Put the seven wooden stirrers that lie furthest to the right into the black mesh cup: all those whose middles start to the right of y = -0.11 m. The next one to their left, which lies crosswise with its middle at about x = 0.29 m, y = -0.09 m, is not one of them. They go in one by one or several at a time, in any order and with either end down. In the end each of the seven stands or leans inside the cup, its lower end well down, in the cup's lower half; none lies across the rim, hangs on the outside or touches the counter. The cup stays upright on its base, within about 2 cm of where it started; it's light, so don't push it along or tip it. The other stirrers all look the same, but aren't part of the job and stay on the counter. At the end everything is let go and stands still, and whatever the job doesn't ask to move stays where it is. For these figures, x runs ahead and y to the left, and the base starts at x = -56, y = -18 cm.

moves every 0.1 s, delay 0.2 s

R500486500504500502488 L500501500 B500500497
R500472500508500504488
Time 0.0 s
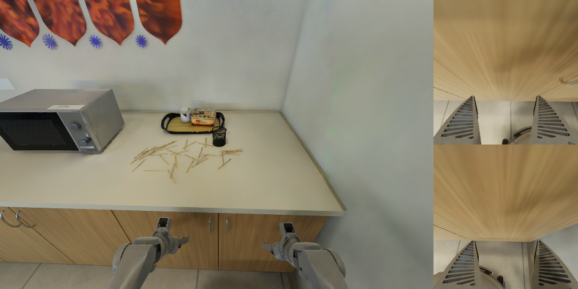C535 R571715348503587550600496500119e555608229 L452711355502585553600499498119e438608233 E500536

R501458496512500503475
R500449494514499501481
R499446493515499500472
R500445494515500500481
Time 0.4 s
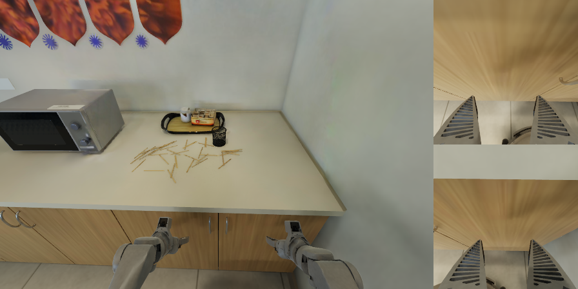C535 R570700350501579561600500500090e556606219 L452711355502585553600499498119e438608233 E500536

R500445495514500501471
R499445497514500501480
R497446502514500500471
R496446505513500500481
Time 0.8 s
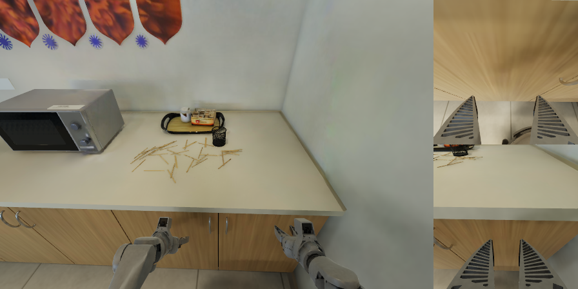C535 R570676350500564577600500500049e556600203 L452711355502585553600499498119e438608233 E500536

R491454520510500500482
R486462534507500500491
R489476531504500500495
R494487521
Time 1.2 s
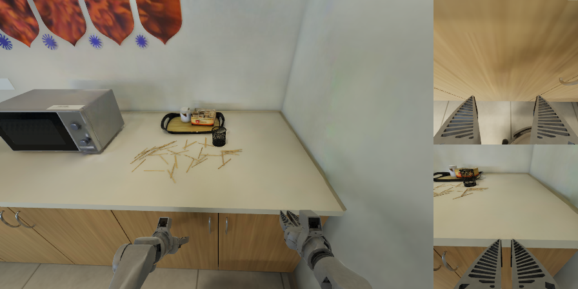C535 R568656355500550586600500500017e554596197 L452711355502585553600499498119e438608233 E500536

R496494516
R495495515
R495496515
R496496514
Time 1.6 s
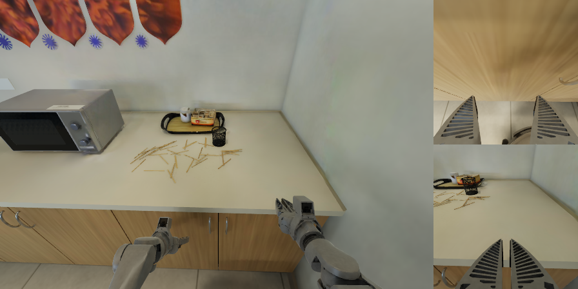C535 R565651363500548588600500500014e553600204 L452711355502585553600499498119e438608233 E500536

R496496512
R496497511
R497498510
R498498506
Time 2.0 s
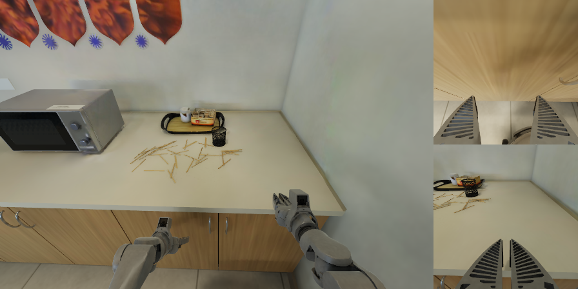C535 R563650368500548588600500500014e553602209 L452711355502585553600499498119e438608233 E500536

R498498506
R497499507
R497499508
R497499507
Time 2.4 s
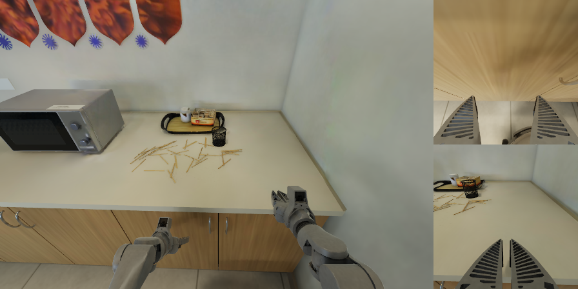C535 R563649371500548588600500500014e552603211 L452711355502585553600499498119e438608233 E500536

R498498506
R498499506
R498499505
R498500504
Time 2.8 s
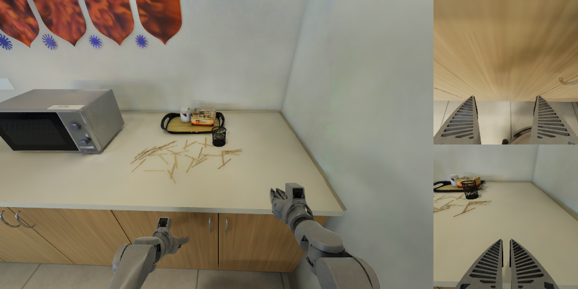C535 R562648373500548588600500500014e552604214 L452711355502585553600499498119e438608233 E500536

R498500504
R498500504
R498499504
R499500503
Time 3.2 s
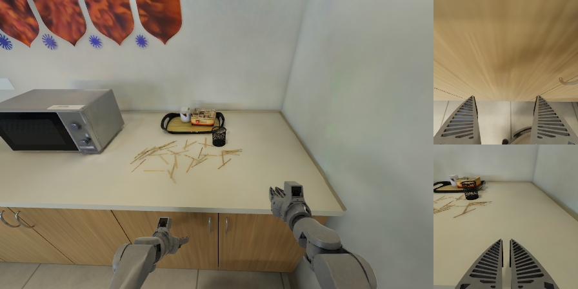C535 R561648375500548588600500500014e552604215 L452711355502585553600499498119e438608233 E500536

R499500503
R499500503
R498500503
R498500503
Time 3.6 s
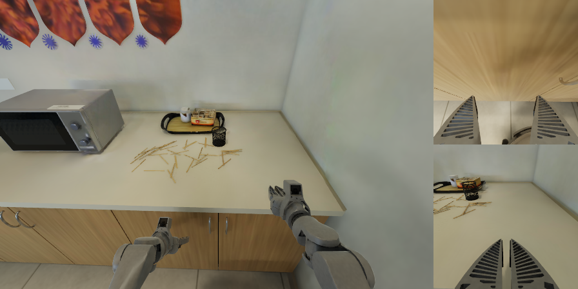C535 R561647376500548588600500500014e552604216 L452711355502585553600499498119e438608233 E500536

R499500503
R499500503
R499500503
R498500503
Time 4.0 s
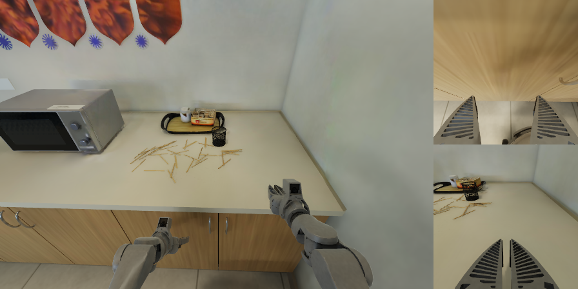C535 R561647377500548588600500500014e551605217 L452711355502585553600499498119e438608233 E500536

R498500503
R499500502
hold
hold
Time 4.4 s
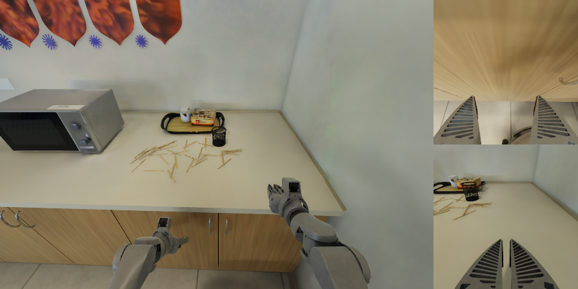C535 R560647378500548588600500500014e551605218 L452711355502585553600499498119e438608233 E500536

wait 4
B502498505
B504497511
B506495516
B508494519
B509493520
B510492520
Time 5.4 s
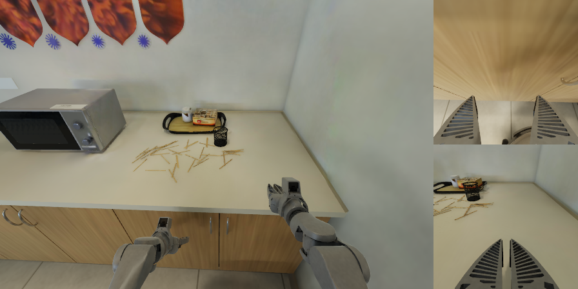C535 R560647378500548588600500501014e552605219 L452711355502585553600499498119e438608233 E500536

B510492520
B511492520
B510492520
B511492520
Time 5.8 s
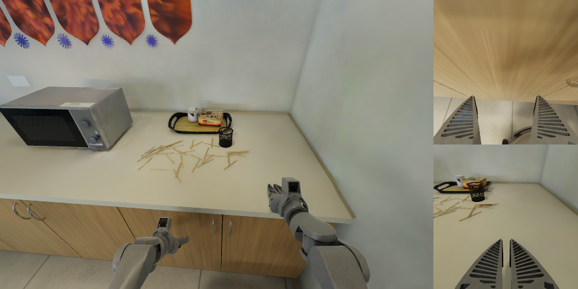C536 R556648376499548588600500501014e549606216 L449713352502585553600499498119e436609229 E500536

B510492520
B510492520
B510493520
B510493520
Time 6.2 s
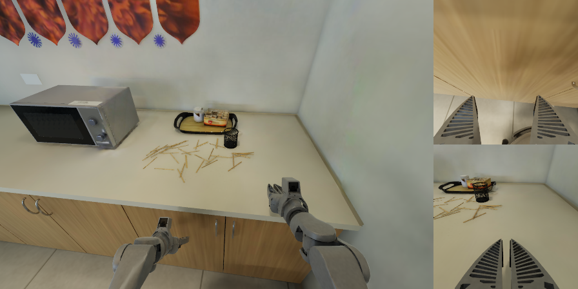C536 R556647374499548588600500501014e548605215 L448711350502585553600499498119e435608228 E500536

B510493520
B510492520
B510492520
B510492520
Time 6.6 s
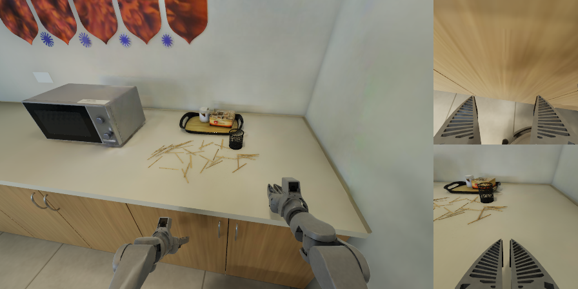C536 R559648377499548588600500502014e552606217 L451712352501585553600499499119e439609230 E500536

B511492520
B511492520
B510492520
B510492521
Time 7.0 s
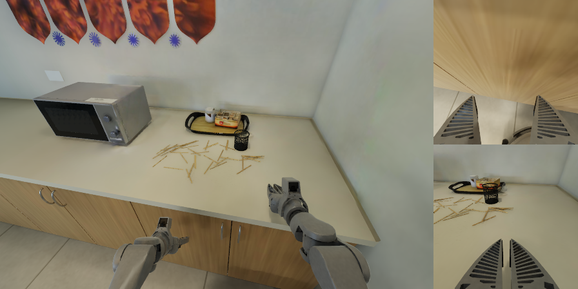C537 R558648376500548588600500501014e550606217 L451712353502585553600499498119e437609231 E500536

B510492521
B510492520
B510492520
B510492520
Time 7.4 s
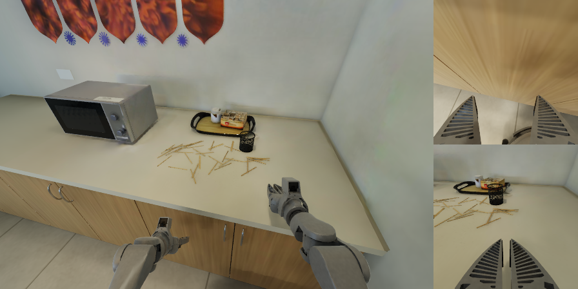C536 R558644372500548588600500500014e549602213 L450708349502585553600499498119e436605227 E500536

B510492520
B510492520
B510492520
B510492520
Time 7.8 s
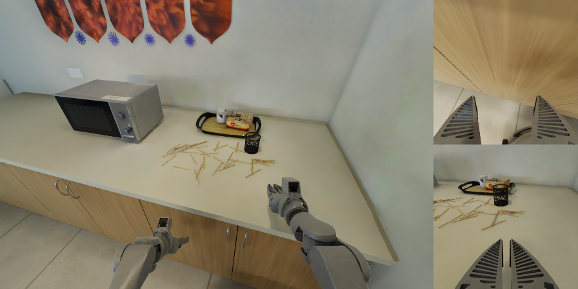C535 R558644378500548588600500501014e550602219 L451708355502585553600499498119e437605233 E500536

B510492520
B510492521
B509492520
B509492520
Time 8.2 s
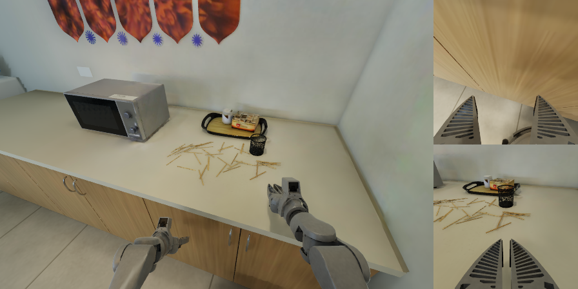C536 R557646376500548588600500501014e549604217 L449710352502585553600499498119e436607230 E500536

B509492520
B510491520
B510491521
B510491521
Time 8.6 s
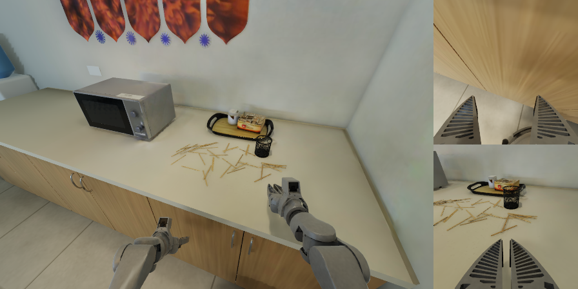C536 R557646376500548588600500501014e549604217 L449710352502585553600499498119e436607230 E500536

B510492520
B510492520
B510492520
B509492520
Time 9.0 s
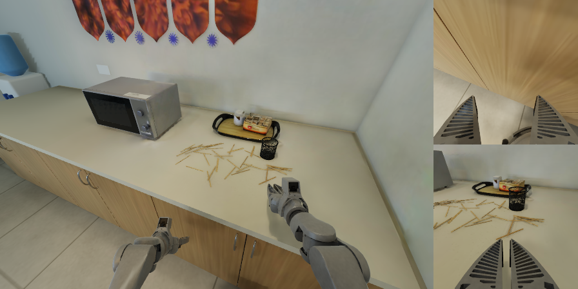C535 R554645380499548588600500502014e548603221 L447709356501585553600499499119e434606234 E500536

B509492520
B509492520
B509491520
B510491520
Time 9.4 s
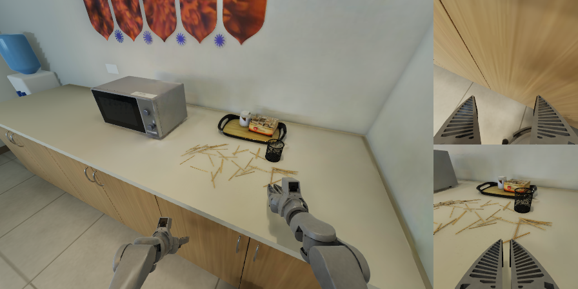C536 R557647376499548588600500501014e550606217 L449712352501585553600499499119e437609230 E500536

B510491520
B510492520
B510492520
B509492520
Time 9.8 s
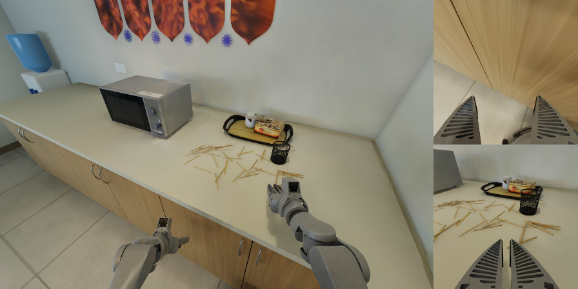C536 R558647378500548588600500501014e550605218 L450711354502585553600499498119e437608232 E500536

B509492521
B509491521
B509491521
B509491520
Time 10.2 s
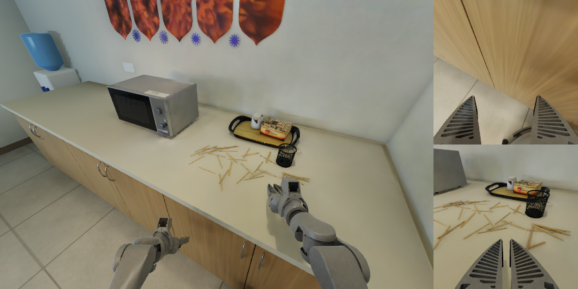C535 R556643378500548588600500501014e547601219 L448708354502585553600499498119e434604232 E500536

B509491520
B509492520
B510492520
B510492520
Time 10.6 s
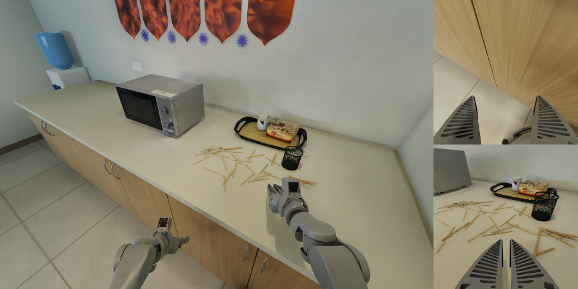C536 R560646376499548588600500501014e553604217 L453710352502585553600499499119e440607230 E500536

B510492520
B509491520
B509491520
B509491520
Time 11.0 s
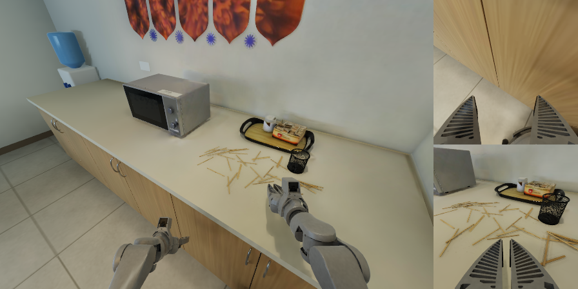C536 R559646376500548588600500500014e550604216 L451711352502585553600499498119e437607230 E500536

B509491520
B509492520
B509492520
B509492520
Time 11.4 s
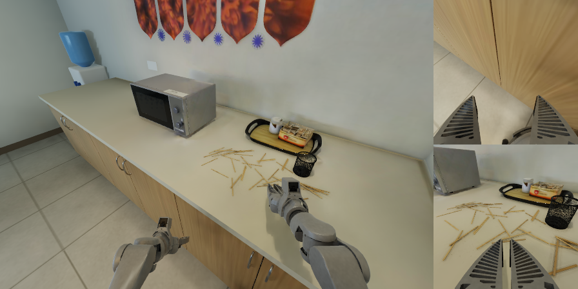C536 R557647375500548588600500501014e549606216 L449712351502585553600499498119e436609229 E500536

B509492521
B509491521
B509491520
B509491520
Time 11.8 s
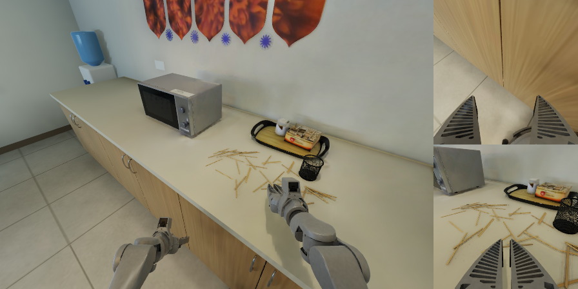C536 R557647375500548588600500501014e549606216 L449712351502585553600499498119e436609229 E500536

B509492520
B509492520
B509492520
B507493515
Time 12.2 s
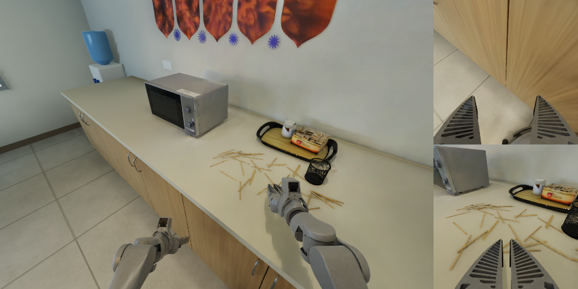C536 R557646375499548588600500501014e549604216 L449711351502585553600499499119e436607229 E500536

B505495509
hold
hold
hold
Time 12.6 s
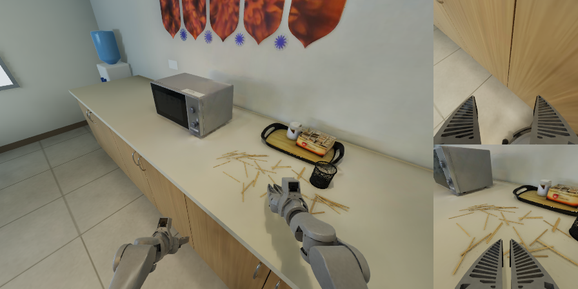C536 R557644377499548588600500501014e550603218 L449709353502585553600499499119e436606231 E500536

hold
hold
E330550
E330550
E377519
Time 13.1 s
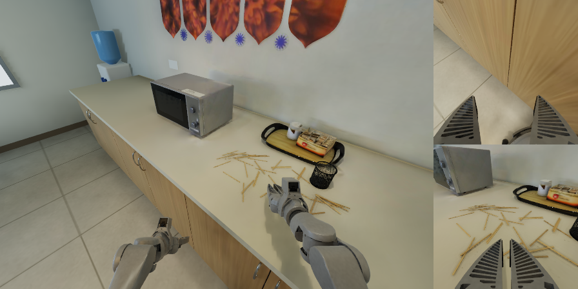C536 R557644377499548588600500501014e549603218 L449709353502585553600499499119e436606231 E496537

E450503
E491503
hold
hold
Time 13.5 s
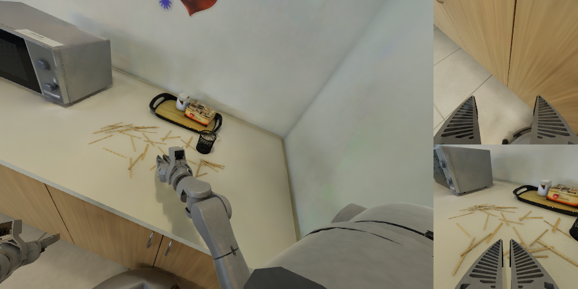C538 R487644384458548577588500548014e555603240 L403709312477585547589499545119e449605198 E467545

R513492505497500499500
R526483511494500497500
R537472517492500495500
R541467518490500494500
R543465520493499495500
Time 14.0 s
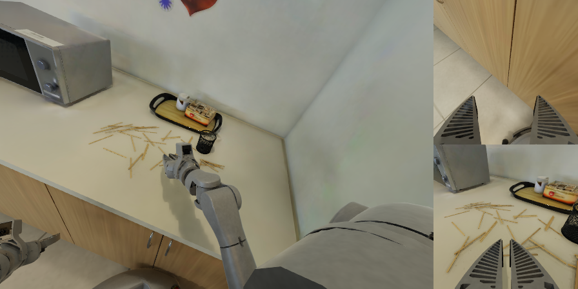C538 R495641386460555574588500547014e556604246 L403709312477585547589499545119e449605198 E467545

R525475513493499496500
R506489506495500497500e559491559
R525485511489501492500e572474591
R544475517483502488500e584450618
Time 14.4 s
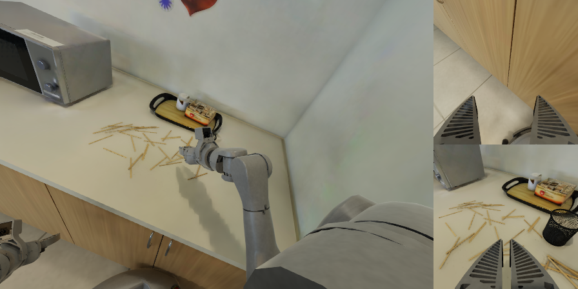C538 R506632391461563567587502549014e562606266 L403709312477585547589499545119e449605198 E467545

R562464522478502485500e620400636
R564463521480503486500e611400620
R567466520482506486500e598402600
R565471517484508487500e582409579
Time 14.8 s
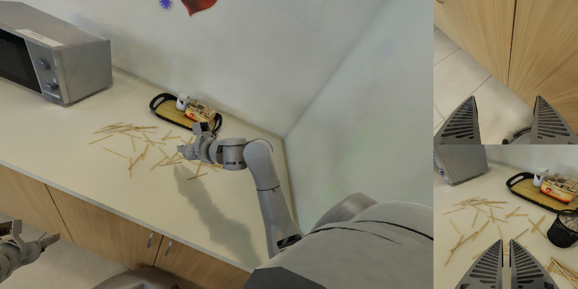C538 R504631392460568561585503553014e576601282 L403709312477585547589499545119e449605198 E467545

R574467520481509484500e567394581
R563472519485508487500e550409561
R563466525485508486500e533403558
R556466528485505486500e508415555
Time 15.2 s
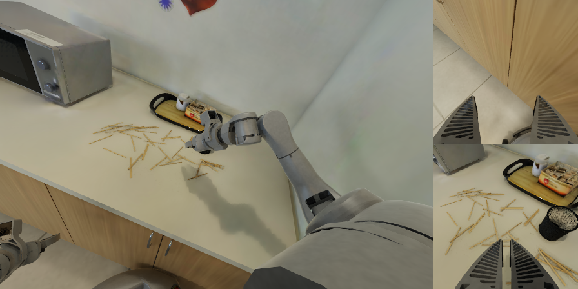C538 R514627392466580549585504553014e595582303 L403709312477585547589499545119e449605198 E467545

R548457537489504488500
R533458530489502492500e482441543
R530456528489502493500e477440540
R523459525493502495500e482453529
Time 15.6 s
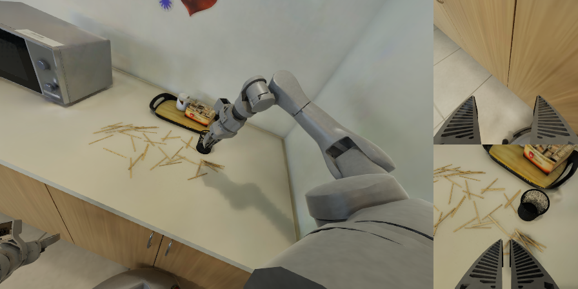C538 R532623395483594529587501549014e600555321 L403709312477585547589499545119e449605198 E467545

R516462522497502498500e488465519
R508467520e494478511
R499478514503500501500
R498495503
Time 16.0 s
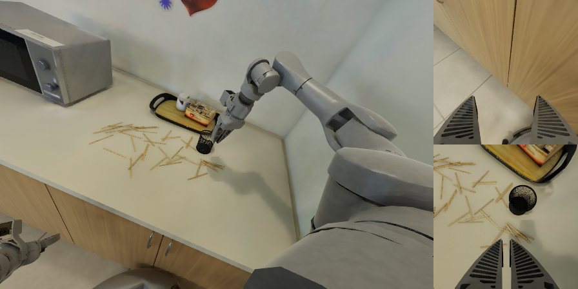C538 R539616400489597520588501548014e595543329 L403709312477585547589499545119e449605198 E467545

hold
hold
hold
hold
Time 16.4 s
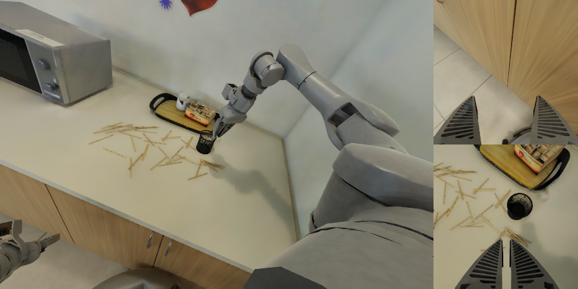C538 R538612402488597521588500548014e595541330 L403709312477585547589499545119e449605198 E467545

R500501500500501500500e501500499
R498504501501502500500e502499499
R496507503502504499500e504497498
R495512504502506499500e504496497
R493511507504508500500e505495497
R492513506505508500500e507494495
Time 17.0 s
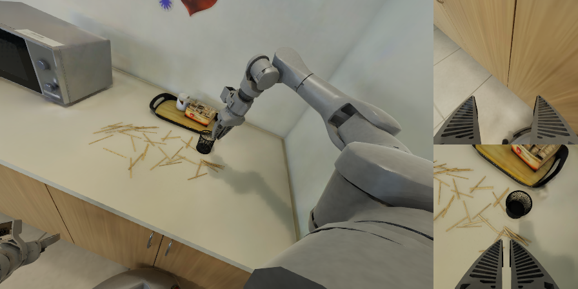C538 R538616402491597522590498545014e596541329 L403709312477585547589499545119e449605198 E467545

R492515505505509500500e508494495
R491514505505509502500e508494494
R491514503506509503500e509494492
R491513500506509503500e510494491
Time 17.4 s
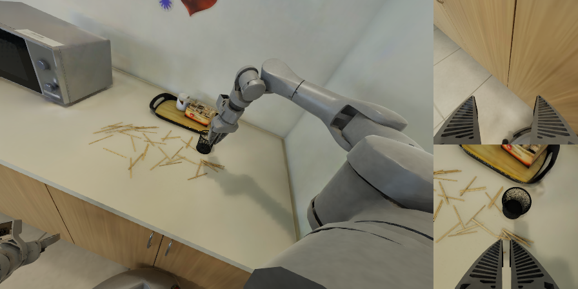C538 R537625402496596528594494533014e599539327 L403709312477585547589499545119e449605198 E467545

R490511499506508504500e509495491
R489509498505508505500e509496491
R490508496504507505500e508497492
R491505497504505505500e507497492
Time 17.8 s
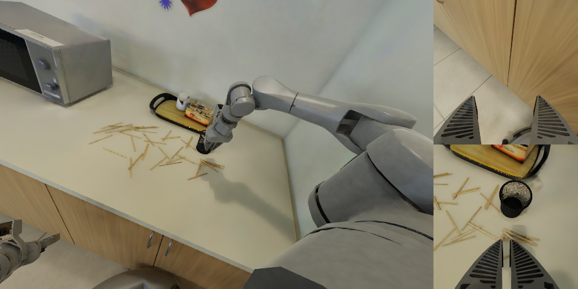C538 R536633400498594534598495521014e602537324 L403709312477585547589499545119e449605198 E467545

R492503497503504504500e506498494
R493499500502503503500e503499497
R496499501e502500498
hold
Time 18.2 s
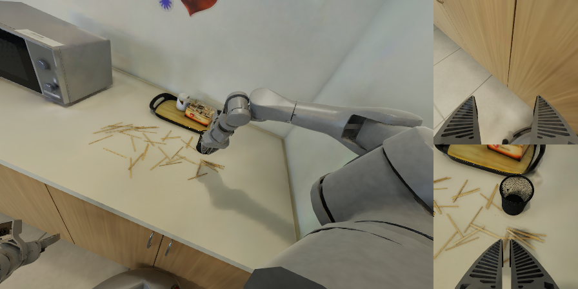C538 R533636398496593538599499514014e605537321 L403709312477585547589499545119e449605198 E467545

hold
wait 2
R498507496497501501500e498500503
R495523490491505501500e488497513
R496539485484510501500e476493525
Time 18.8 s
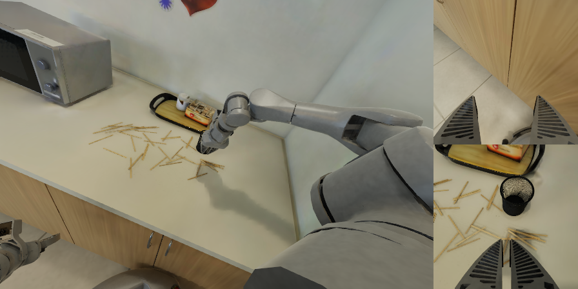C538 R533636398495593538599500513014e604536322 L403709312477585547589499545119e449605198 E467545

R496537494484514500500e467488531
R499526510489516499500e463485531
R500514521494515498500e466485525
R499502522499510498500e476489516
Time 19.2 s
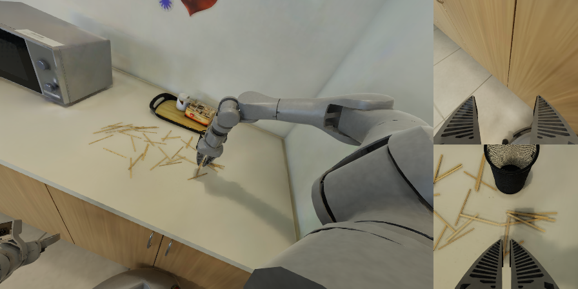C538 R533652392499599517600502496014e596534330 L403709312477585547589499545119e449605198 E467545

R498498513501503499500e489494507
R499498505
R500499502
hold
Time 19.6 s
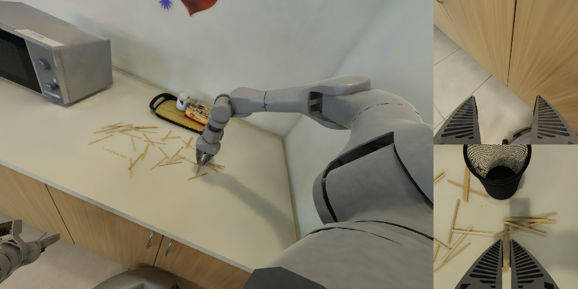C538 R533654397502599514599500484014e587530336 L403709312477585547589499545119e449605198 E467545

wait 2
R499501500
R499502500
R500503499
R501504499
